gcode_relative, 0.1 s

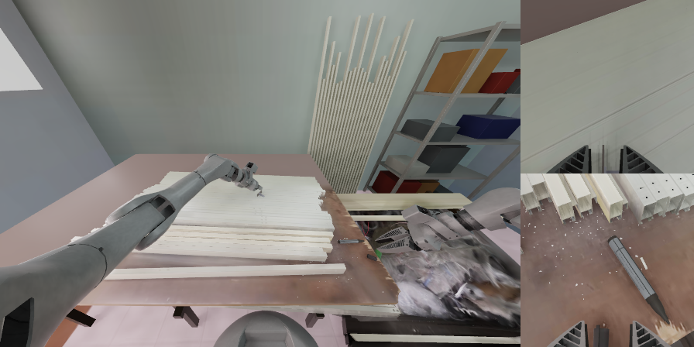R 389 -459 94, 23 44 -87, 89 -46 0, 31. L 751 32 100, 56 -39 -73, -58 -82 -1, 21. Base. Camera 52 26 652, 84 0 -54, 0 -100 0

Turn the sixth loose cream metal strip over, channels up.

T1 G91 G1 X0.0 Y0.0 Z0.0 A0.0 B0.0 C0.0 S32.1
T2 G91 G1 X-0.7 Y0.7 Z4.3 A0.0 B0.0 C0.0 S23.8
